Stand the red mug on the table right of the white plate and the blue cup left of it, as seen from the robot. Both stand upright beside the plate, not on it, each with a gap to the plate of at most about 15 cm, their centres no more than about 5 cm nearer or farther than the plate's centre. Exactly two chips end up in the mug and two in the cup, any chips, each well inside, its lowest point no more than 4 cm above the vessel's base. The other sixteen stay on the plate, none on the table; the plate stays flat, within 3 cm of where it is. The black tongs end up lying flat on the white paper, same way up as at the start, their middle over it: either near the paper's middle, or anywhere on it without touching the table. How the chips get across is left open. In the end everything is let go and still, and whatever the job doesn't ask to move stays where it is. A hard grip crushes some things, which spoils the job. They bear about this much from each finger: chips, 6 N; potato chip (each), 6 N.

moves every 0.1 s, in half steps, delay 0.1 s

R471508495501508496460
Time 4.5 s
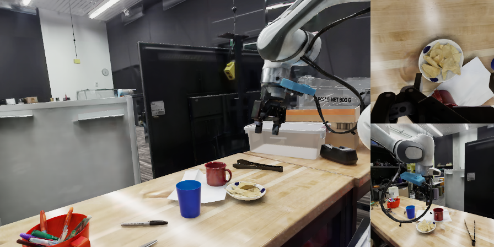C507 R564543427481598492418480447087e617444325

R444518491502514493460
R440518490502514493460
R425524488501518491465
R416526487499522492476
R405528486499526492486
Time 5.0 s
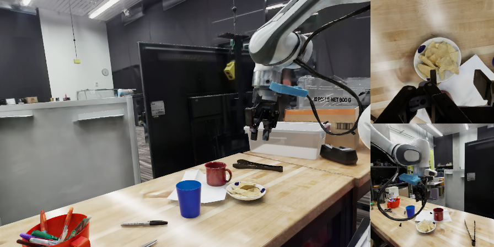C507 R556545425486599495413485453043e615443326

R421524490500520494500
R419526488500520494500
R415526490500522494500
R406526488501526491500
R420520492500522494500
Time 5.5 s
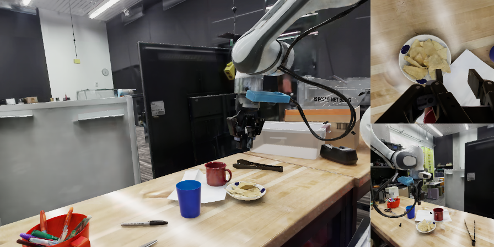C507 R542551422491600497407491464040e609441331

R413520492500522494500
R410522495499522492500
R401524494499526492500
R417520495499520492500
R415522496499520492500
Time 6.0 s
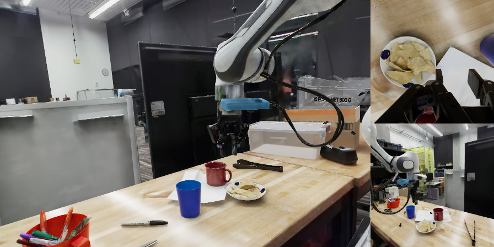C507 R528555419496600499403496476040e601440337

R413524496501522489500
R405526497501524489500
R420522498503520489500
R416524500503520489500
R414524500503522489500
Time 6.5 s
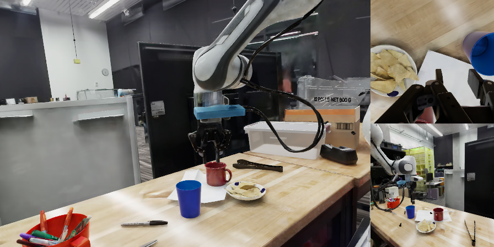C507 R514559416501600499401501488040e592440345

R405526499502524487500
R420522500503518489500
R424528499501514489500
R432530499501512489500
R437528499501512491500
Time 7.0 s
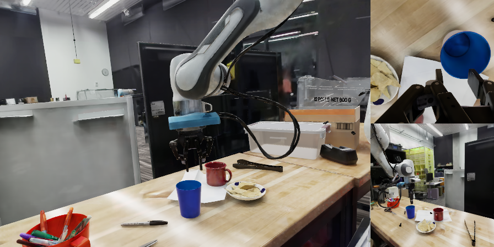C507 R500564414505600500400505499040e583442353

R441526498499510492500
R451520499499508492500
R461516502500506494500
R470514503500504494500
R475510502502502493500
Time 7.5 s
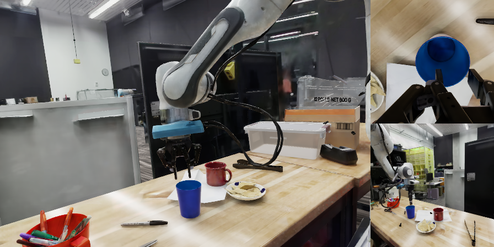C507 R492568413507600499400507503040e577444359

R477510501503502495500
R479508500
R479508500
R477510501
R482506504
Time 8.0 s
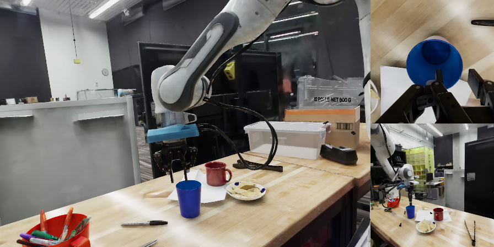C507 R490570412508600499400508503040e574445361

R485504505
R487502506
R489500506
R491498505
R491498505
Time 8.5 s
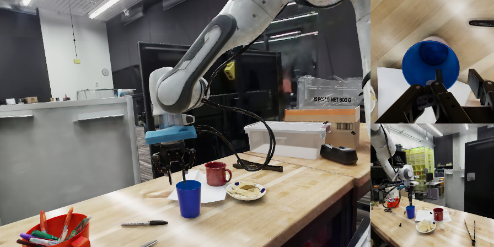C507 R489571413508600499400508503040e573446362

R492498502
R496500501
hold
hold
R504498501
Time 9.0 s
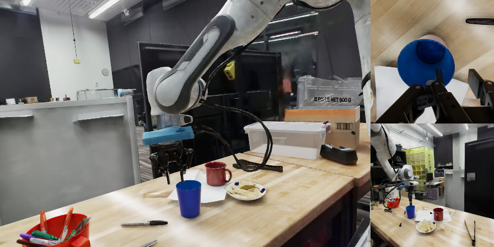C507 R487571413508600500400508504040e572446362

R504498501
R504498501
R504498501
hold
hold
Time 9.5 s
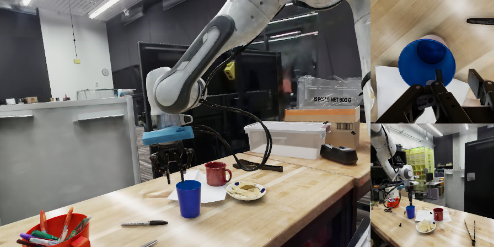C507 R488571413509600500400509504040e572446363

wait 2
R500516494
R501536489
R500550487
R500562485
R497550490
R496534495
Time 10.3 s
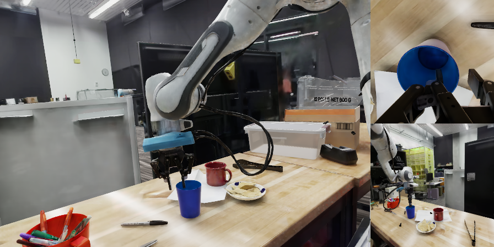C507 R488577411511599499401511503040e570447364

R496518499
R496508501
R497504499501500504460
R499502498501500502460
R501500497501500502462
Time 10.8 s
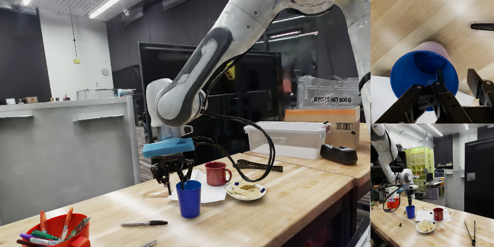C507 R488580411510600500401510503032e569448365

R502500499500500500473
R502498499500500500483
R502498499500500500493
hold
hold
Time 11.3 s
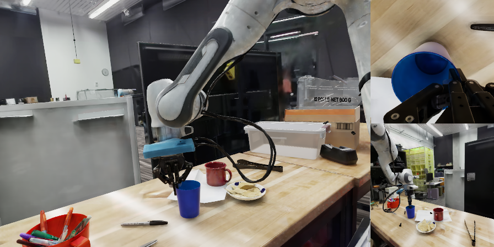C507 R488580411509600500400509503004e570448365

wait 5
R502468499
R502438499
R502418499
R503408495
R501430491
R498456488493498498496
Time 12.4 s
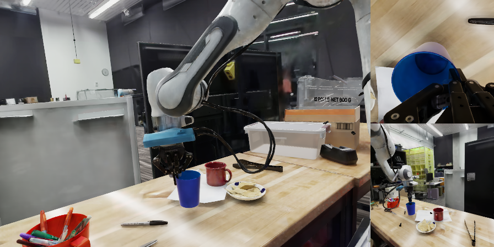C507 R488569412509600503400508505004e573446361

R496480487491498499496
R494494489491498499496
R494498489491498499496
R494498489491498499496
R493498492493498498496
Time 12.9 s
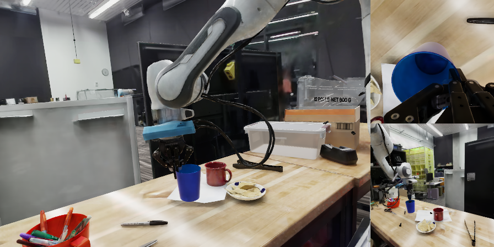C507 R489567411509600502400509505004e575444359

R492498496496498499496
R492500501
R494502502
R497504503
R499504503
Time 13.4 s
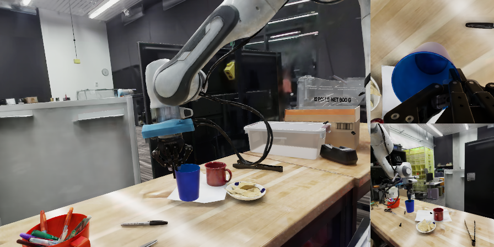C507 R488566411509600500400509503004e575445359

hold
hold
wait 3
R516500503500512500496
R529500505500524500496
R548500506500540500496
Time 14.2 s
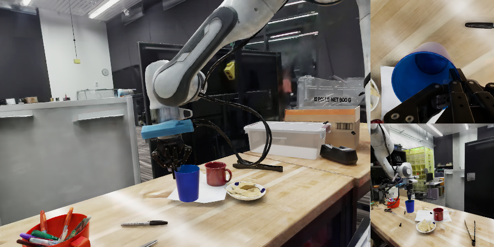C507 R488567411509600499401509506004e575445360

R563498505500550500496
R575496503502556499496
R582492501504558499496
R585492498504560501496
R587492495504560501496
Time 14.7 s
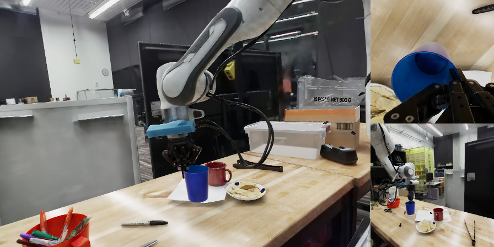C507 R498567414510599495407511536004e578444358

R584500494504558501496
R580508495505556503496
R559526494505542503496
R538538494506528504496
R522544495506518504496
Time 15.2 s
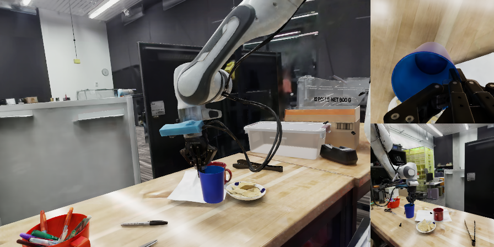C507 R509570414509599492421512560004e583442355

R513536494506512504496
R508534498505508503496
R504530501505506503496
R503530503505506503496
R503526503505506503496
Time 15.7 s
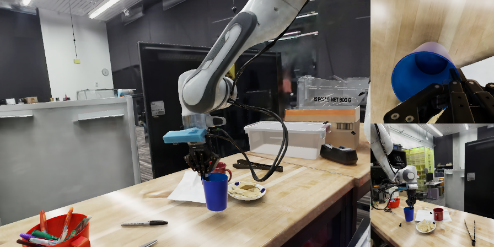C507 R510575413508599492422511562004e582442356

R503524503505506503496
R503524503505506503496
R504524505505506503496
R506524504505504503496
R506520504505504503496
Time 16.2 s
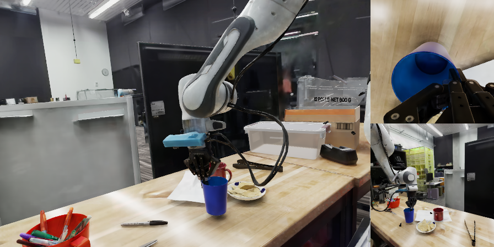C507 R510577413508599492422511562004e581443358

R506516504505504503496
R506512504505504503496
R506508504507504502496
R506508504507504502536
R506508504506504500536
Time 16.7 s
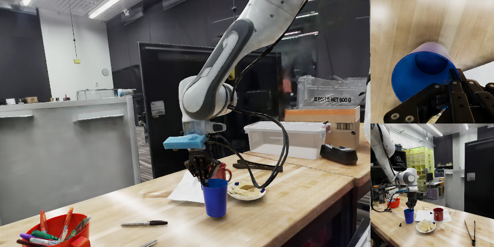C507 R510579413507599492423511563005e580443358

R508506504504504501535
R507504502504502499525
R505502503504500499515
R503498501502500499505
hold
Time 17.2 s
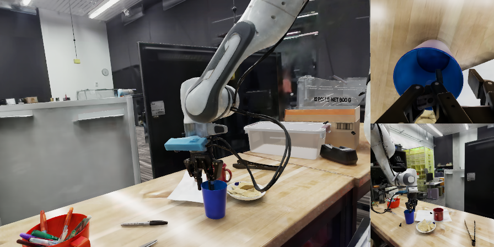C507 R511580414507600494424510564040e580443358

R499496498
R499496498
R499496498
R499496498
hold
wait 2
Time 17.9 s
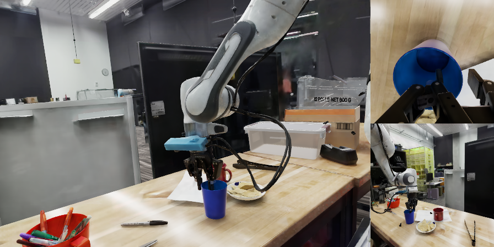C507 R511579414507600494424509564039e581443357

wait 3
R500468500
R496436501
R502412525499510498500
R503398549497520499500
R511424572496532499500
R515458587494540500500
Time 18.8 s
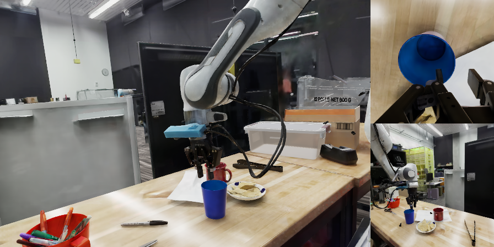C507 R512567419507600496428508569039e584442355

R514488577494536500500
R513508580492538501500
R510516585492540501500
R504516578490538501500
R504516585490540501500
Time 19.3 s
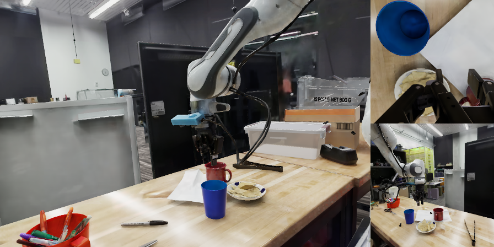C507 R517564434505600495447507584039e585442358

R503514589490542501500
R501514582490538501500
R502514585490538501500
R504514591490540501500
R503514583490536501500
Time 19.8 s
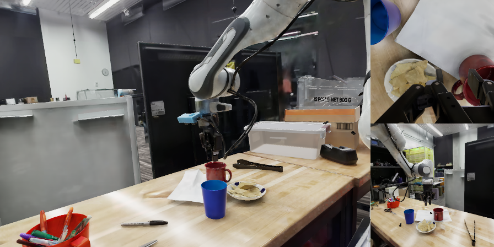C507 R521565448504600493468508594039e582445366

R505516589490538501500
R507516592490542501500
R502516584490538503500
R502524584490532503500
R499532576490524503500
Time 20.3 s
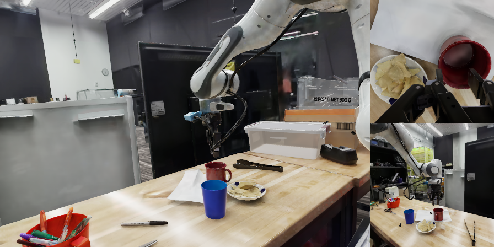C507 R525566462503600492490508599039e579449374

R497536570490520503500
R497536562490516503500
R492530549490512503500
R492528540492508502500
R491526532493506504500
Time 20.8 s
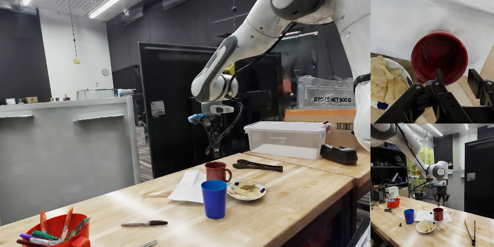C507 R527569471502600491498509600039e576452380

R490524528493504504500
R491524526493504504500
R494524527493504504500
R494526527493504504500
R493526525493502504500
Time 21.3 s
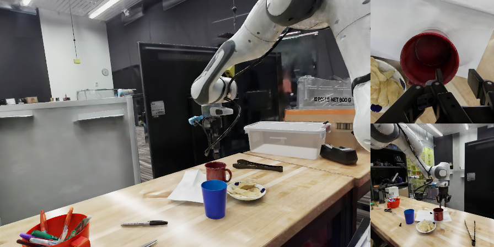C507 R528572475503600491499509600039e575455383

R492522521493502504500
R491520518494502506500
R490516514494502506500
R491514511494500506500
R491512511494500506500
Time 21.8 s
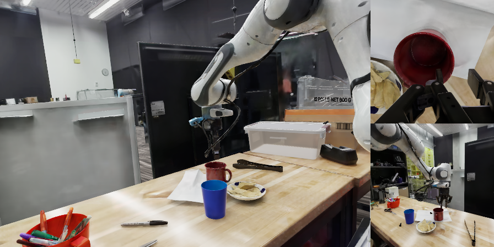C507 R528573476503600491500509600039e574456385

R491512511494500506500
R492512509493500504500
R494510506495498504500
R494506502
R496502499
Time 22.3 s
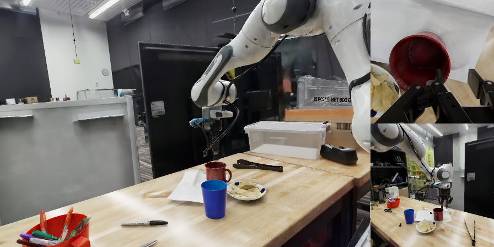C507 R527575478500599488500512599039e574458387

R497498497
R499494496
R501496497
R503496497
R503498497
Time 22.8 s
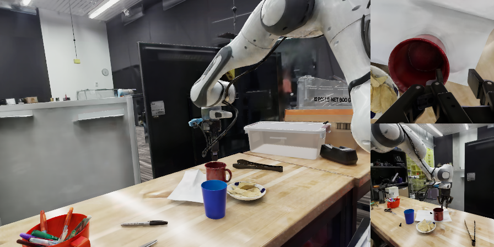C507 R526575478500599488500512599039e574458388

R503498497
R503498497
R503498497
R503498497
R503498497
R503498497
R503498497
R503498497
R503498497
R503500497
R503500497
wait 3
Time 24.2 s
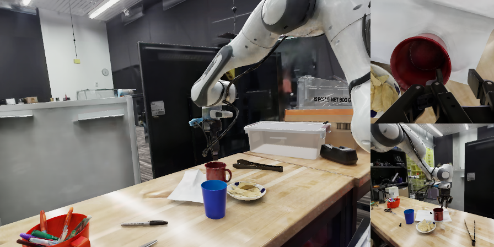C507 R527574477500599488500512599039e574458387

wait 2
R495520497
R493540492
R490556488
R484566488
R482554495
R482538502
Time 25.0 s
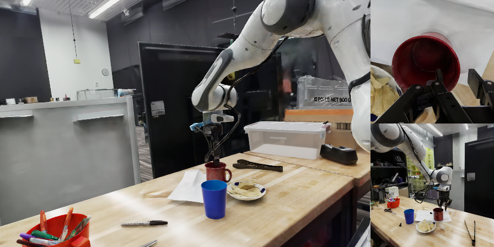C507 R527581474501599487499513599039e573458388

R482522508
R482512510
R486510509503502501460
R489508506500502500460
R493506504500502500463
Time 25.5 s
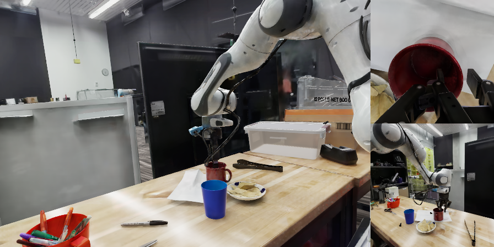C507 R526583474500599488499512599026e572459389

R496502506500502500474
R498500507500502500484
R499498504500502500492
R499498503500500500492
R501498502499500498492
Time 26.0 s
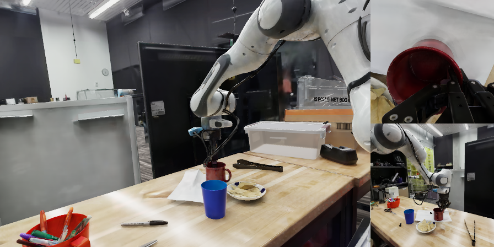C507 R525584475500599488500512599008e572460389

hold
hold
hold
R503498497
R503466497
R503436497
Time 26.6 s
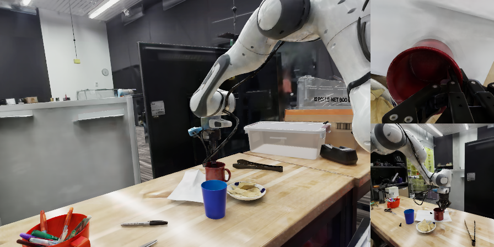C507 R525584475500599488500512599008e572460389

R503414497
R506400494
R510420491
R512446490
R513472487
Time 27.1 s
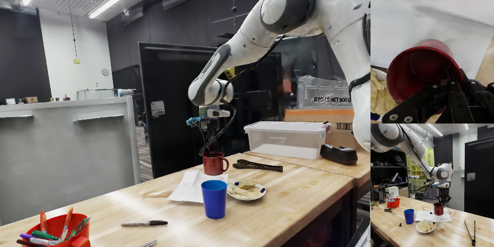C507 R523571476500599488500512599008e573457387

R513488489
R513494489
R512492490
R512492490
R510492491
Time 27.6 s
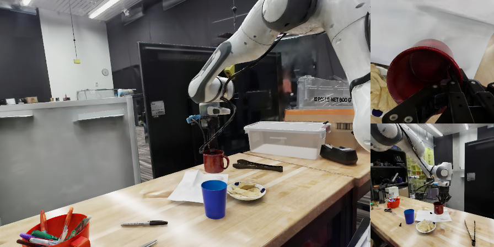C507 R524571476500599487500513599008e574457386

R508494493
R506494494
R505498496
hold
hold
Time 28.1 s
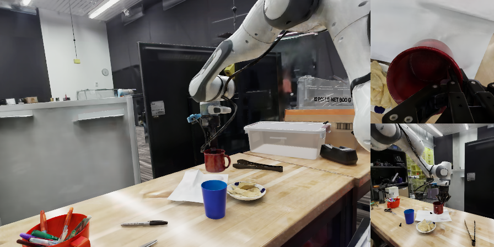C507 R525570475501599487500513599008e574456385

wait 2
R497502503
R497500503
R497502503
R497502505
R499500504
R499500504
R499500504
R499502504
R499500504
R499500504
R527502500501508502492
R558500496501516502492
R557502494501516502492
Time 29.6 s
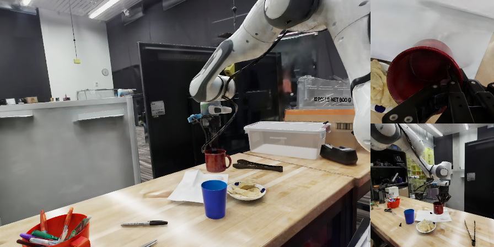C507 R528570475501599488502512599008e575455384

R572498483501520502492
R579496477499522504492
R588494472499526504492
R595494469500528506492
R597494467500528506492
